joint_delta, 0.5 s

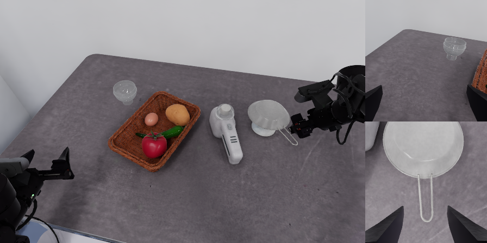R joints -7 105 85 -45 -17 -35, 439 -314 137, 42 22 -88, 50 -87 2, 47. L joints 3 0 1 -11 -6 -8, 237 328 143, 97 15 -21, 17 -98 9, 88. Camera -24 -58 631, 65 11 -75, 17 -99 0

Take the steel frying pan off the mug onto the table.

R507560573446511482499
